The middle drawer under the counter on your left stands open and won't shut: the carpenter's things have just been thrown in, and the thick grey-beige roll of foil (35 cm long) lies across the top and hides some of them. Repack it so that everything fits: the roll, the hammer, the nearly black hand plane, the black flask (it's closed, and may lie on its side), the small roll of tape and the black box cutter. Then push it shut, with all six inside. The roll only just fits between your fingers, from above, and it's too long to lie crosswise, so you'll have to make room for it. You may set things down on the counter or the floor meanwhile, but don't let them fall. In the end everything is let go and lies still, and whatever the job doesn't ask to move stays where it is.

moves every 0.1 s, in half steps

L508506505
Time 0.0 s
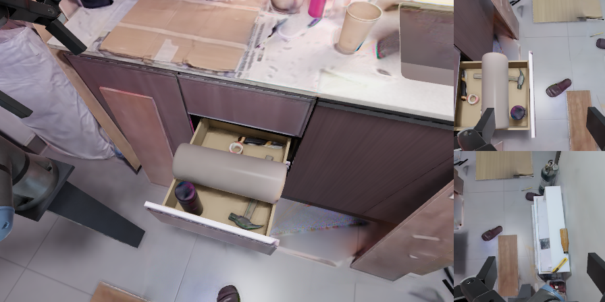C560 R375473150544589485469499405088 L451547297546588487469502405087

L532526522500498504500
L564558545501498508500
L594594567503496514500
L611630581503496516500
L621664589504496520500
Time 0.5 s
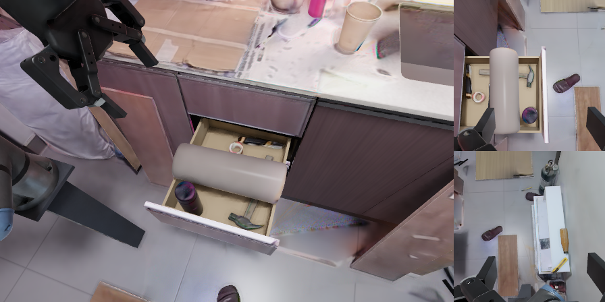C560 R375473150544589485469499405088 L468565309539592489471501404087

L618698591504496522500
L605722588506496524500
L585744580506496524500
L559750565506496524500
L534748551506496524500
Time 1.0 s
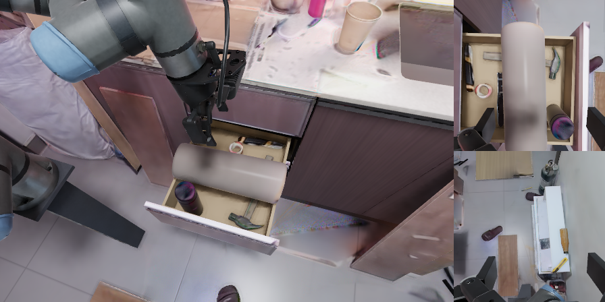C560 R375473150544589485469499405088 L488616327522597494474500403087

L511732539506496522500
L494710529504498520500
L483674517503498516500
L481632510503498512500
L484582505503500508500
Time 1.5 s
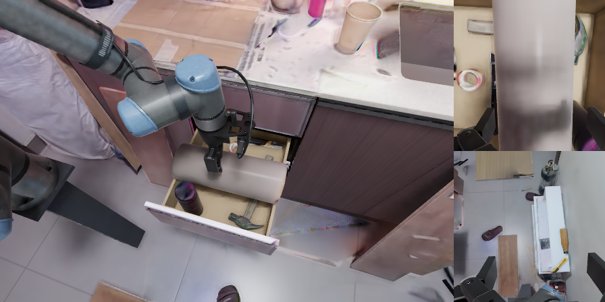C560 R375473150544589485469499405088 L487657333509600498476500403087

L492536501
L498510500
hold
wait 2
L502512500
L502524500
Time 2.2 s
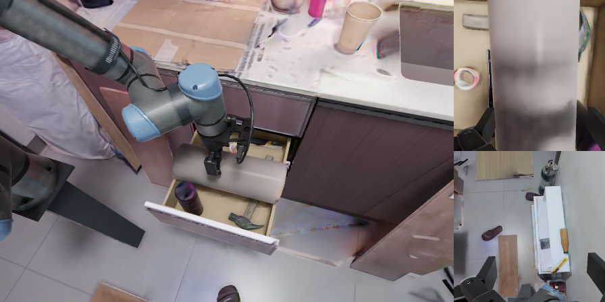C560 R375473150544589485469499405088 L486661333508600498476500403087

L502534500
L502534500
L502534500
L502534500
L500534500
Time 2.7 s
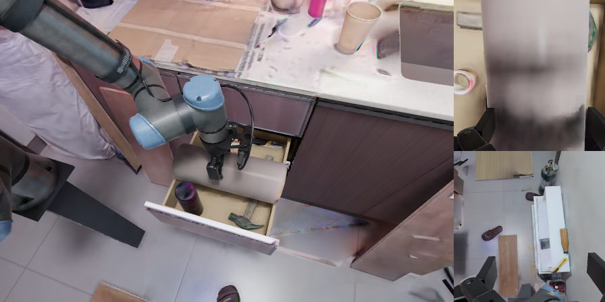C560 R375473150544589485469499405088 L487668333508600498476500403087

L500532498
L500530498
L502528500
L502526500
L502524500
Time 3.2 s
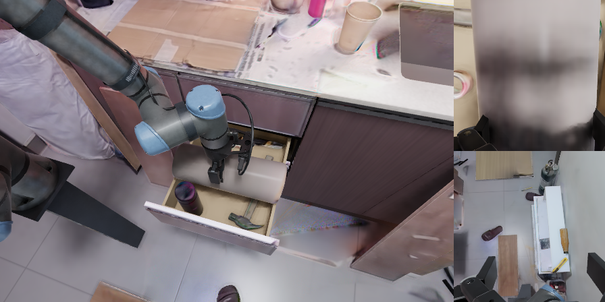C560 R375473150544589485469499405088 L487674332508600498476500403087

L502520500
L502512500
L502504500
L500500500500500500460
L500500502500498500460
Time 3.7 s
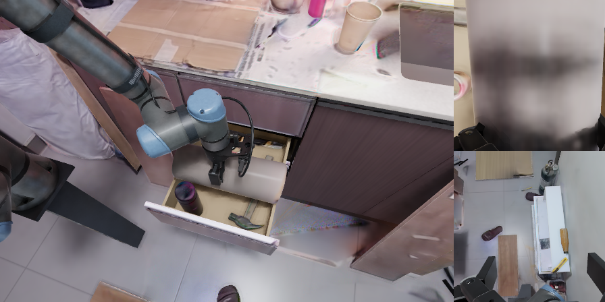C560 R375473150544589485469499405088 L487676332508600498476500403078

L500500502500500500460
L500500500500500500460
L500500500500500500460
L498500500500500500460
L498500500500500500460
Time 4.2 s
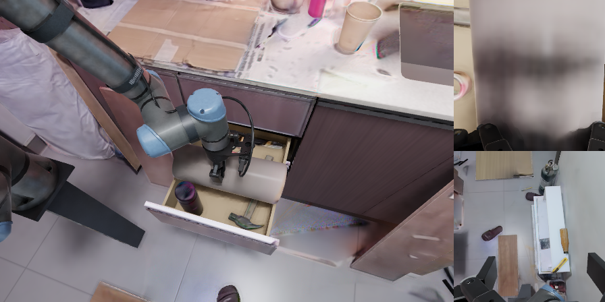C560 R375473150544589485469499405088 L487676333508600498476500403065

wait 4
L500488500
L500476502
L500466502
L504462504
L504462504
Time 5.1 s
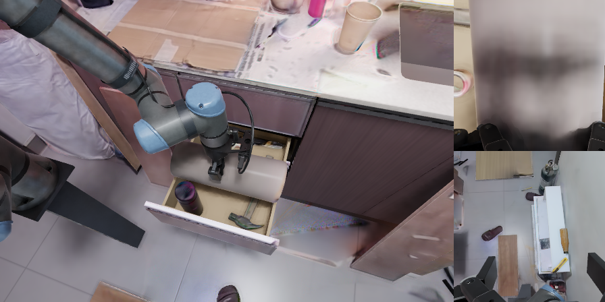C560 R375473150544589485469499405088 L487671332507600498476500403065

L504474504
L504486504
L504494504
L502496502
L502496502
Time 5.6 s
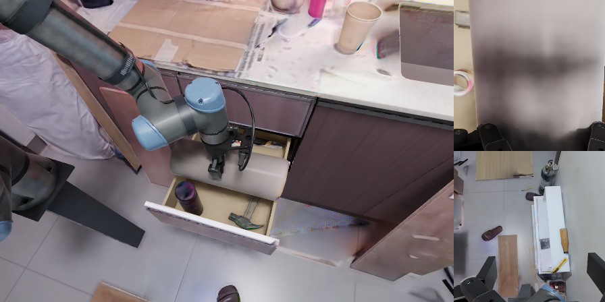C560 R375473150544589485469499405088 L487669333508600498476500403065

hold
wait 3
L500490504
L499462516
L497420532
L492378545
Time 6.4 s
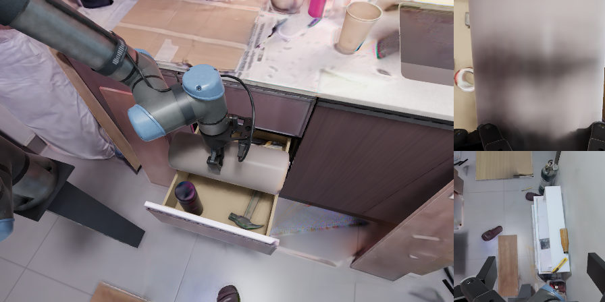C560 R375473150544589485469499405088 L487660337508600498476500403065

L482346552
L466324551
L450312546
L433310535500502500490
L422320522
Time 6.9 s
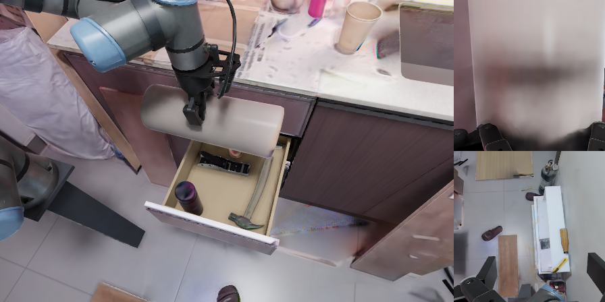C560 R375473150544589485469499405088 L476620347508600498475500403065

L415336511
L420364498
L433396493
L457438493
L480474498
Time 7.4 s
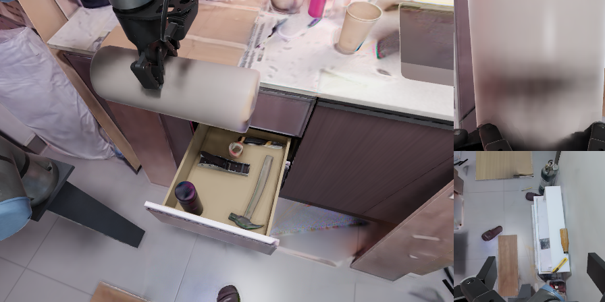C560 R375473150544589485469499405088 L462595346508600498475500403065

L496494498
hold
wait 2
L504498528
L512490605500504500490
L513482710
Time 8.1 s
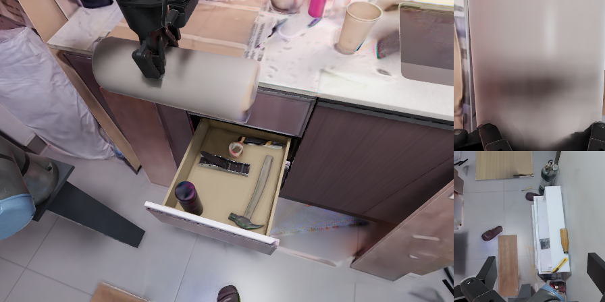C560 R375473150544589485469499405088 L463593357508600498474500404065

L495482791500506500490
L488492704
L464498704498506500490
L447504689
L438502706
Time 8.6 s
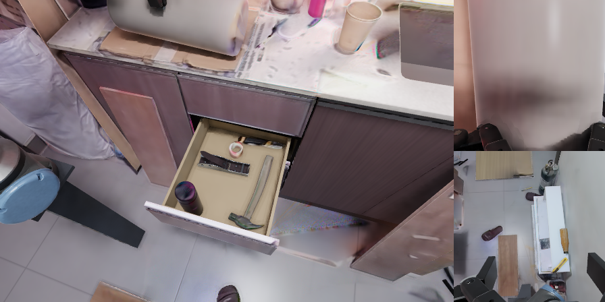C560 R375473150544589485469499405088 L456591409508600498470500404065

L467508591
L492504521
hold
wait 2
L500514500
L500526500
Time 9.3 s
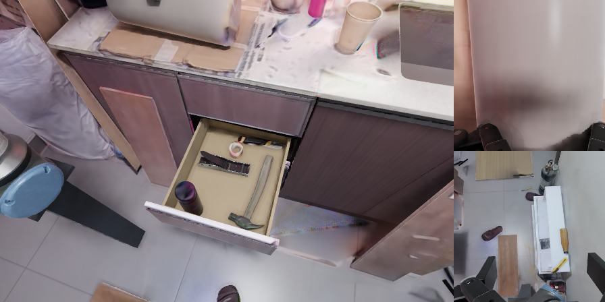C560 R375473150544589485469499405088 L454593416508600497470500404065

L500536502
L500526502
L500514502
hold
L500502500500502500522
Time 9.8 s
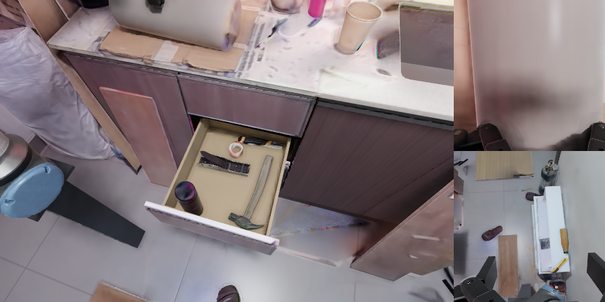C560 R375473150544589485469499405088 L454596417508600497470500405065

L500502500500502500522
L500502500500502500522
L500502500500500500516
hold
hold
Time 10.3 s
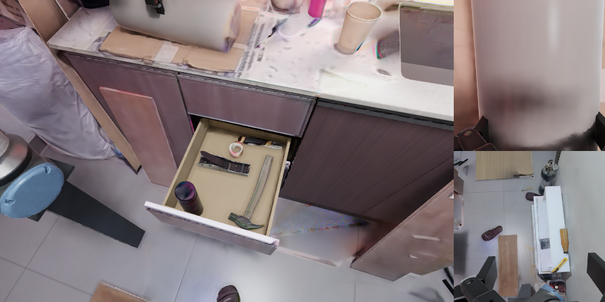C560 R375473150544589485469499405088 L454596417508600497470500405087

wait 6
L500488500
L500476500
L500464500
L500462502
L500462502
L500462502
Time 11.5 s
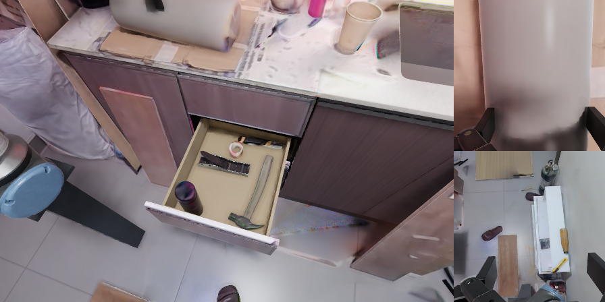C560 R375473150544589485469499405088 L454590417508600497470499405087

L500460500
L500464500
L500474500
L500482500
L500490500
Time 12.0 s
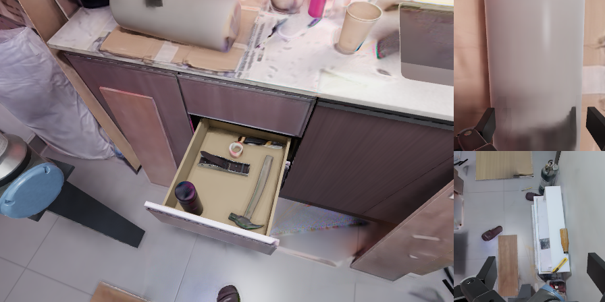C560 R375473150544589485469499405088 L454585416508600497470499405087

L500492500
L500494500
L500494500
L500496500
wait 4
L511498485
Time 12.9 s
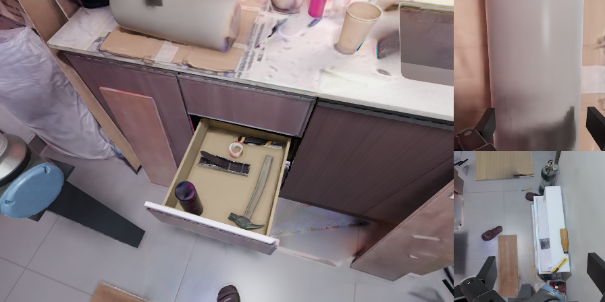C560 R375473150544589485469499405088 L454584416508600497470500405087

L537496441
L570496376
L595496310
L597498260
L584498224
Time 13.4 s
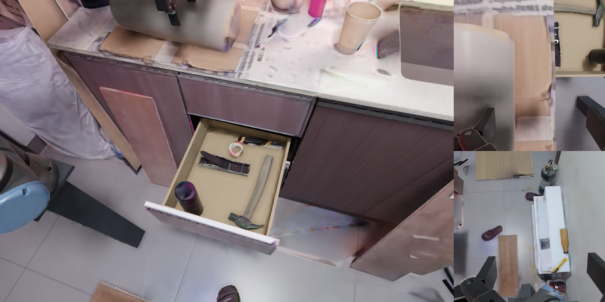C560 R375473150544589485469499405088 L471583380508600497470500405087

L557502209
L527504213
L499506235
L478506273
L470508326
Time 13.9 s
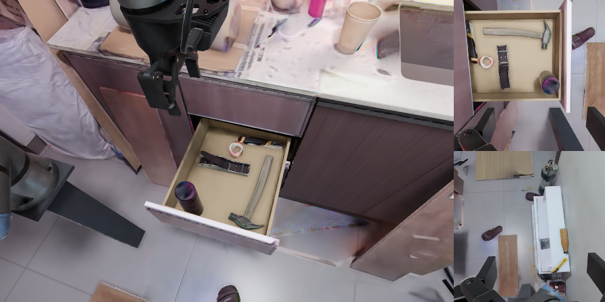C560 R375473150544589485469499405088 L474584322508600497469500405087

L475506392
L488504453
L497502488
L498504500
L498504500
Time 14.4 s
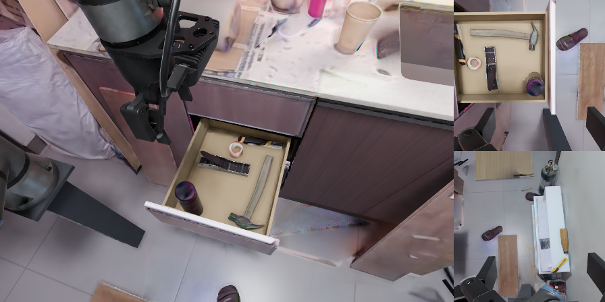C560 R375473150544589485469499405088 L472584312508600497469500405087

hold
hold
L507510507
L524536522504498504500
L550576546507498507500
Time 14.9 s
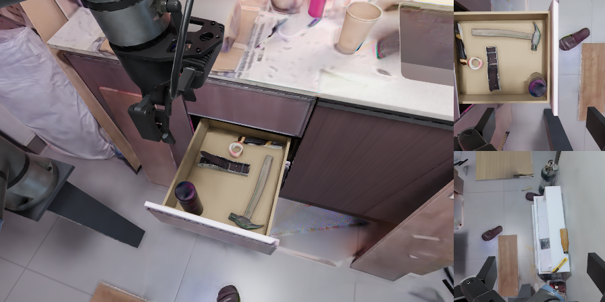C560 R375473150544589485469499405088 L474588314507600499470501405087

L570620569511496511500
L581658586511496513500
L578694596513494515500
L566724601515494517500
L548746600515494517500
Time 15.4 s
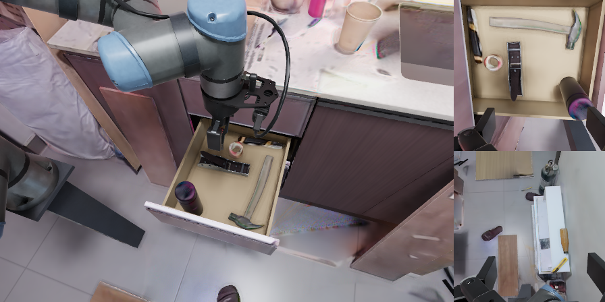C560 R375473150544589485469499405088 L491628334496600509473508404087

L524754594516494519500
L499754584516494519500
L477740570516496519500
L462714555513496517500
L455680540509496513500
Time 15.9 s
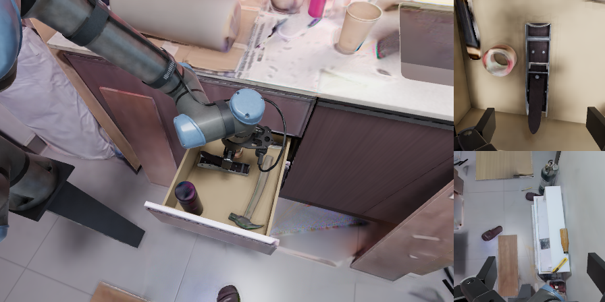C560 R375473150544589485469499405088 L489681351483596520475516404087

L458636527507498509500
L469586515504498506500
L484538505
L494510500
hold
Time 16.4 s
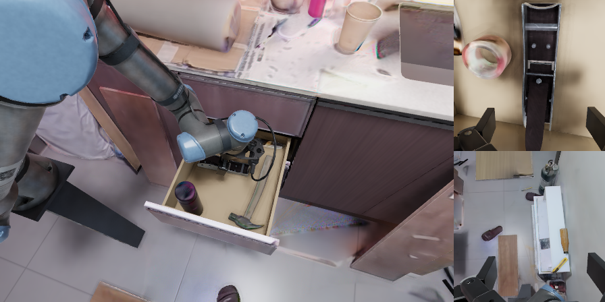C560 R375473150544589485469499405088 L484695354479595523476518404087

hold
hold
L496514502500500502485
L494524504500500502485
L494532506500500500485
L494530506
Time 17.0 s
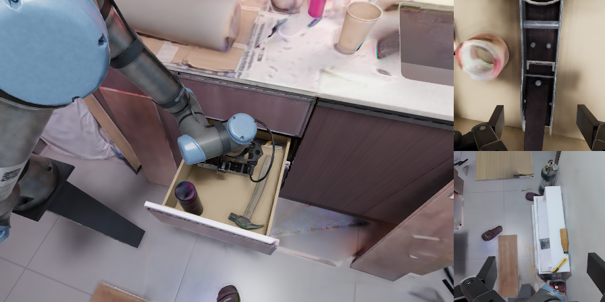C560 R375473150544589485469499405088 L483699355479595523476517404072

L494532506
L492534505
L494532504
L494530506
L494530506
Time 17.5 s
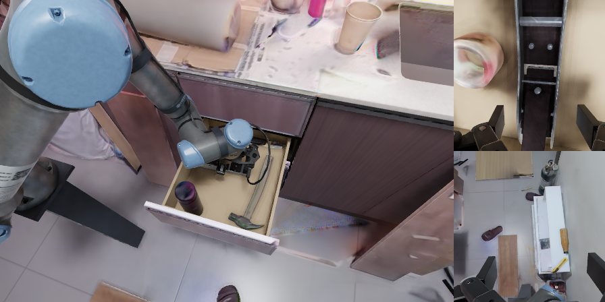C560 R375473150544589485469499405088 L481706356479595523476517404072

L495530508
L496526506
L498522506
L498520506
L498520506
